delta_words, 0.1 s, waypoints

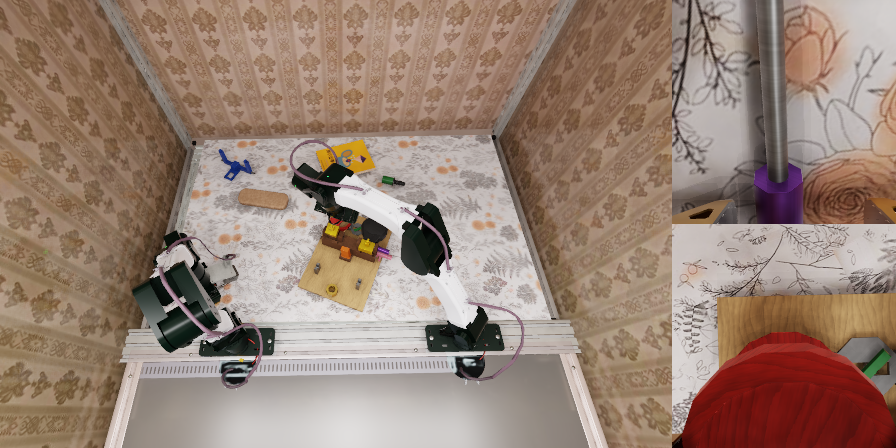R -10 833 516, 15 92 37, 93 0 -37, 67. L -396 941 301, -4 100 -7, 55 -4 -83, 42. Camera 958, -2 87 49, 100 3 0

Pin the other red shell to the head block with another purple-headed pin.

R left 1 up 4 tipaway 1 close 40 L left 3 down 3 away 5 tipaway 1 tipleft 1 close 1
